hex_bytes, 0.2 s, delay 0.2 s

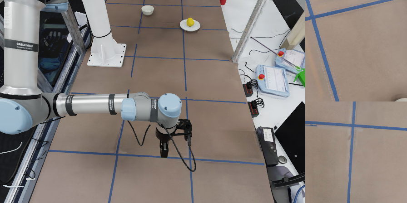R 39 791 314, -5 100 -4, 0 -4 -100, 88. L 86 849 1857, 0 99 -13, -35 -12 -93, 87. Camera 986, 0 82 57, 100 1 0

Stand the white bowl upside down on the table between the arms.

80080080080080080000074187A8427B87D781D000
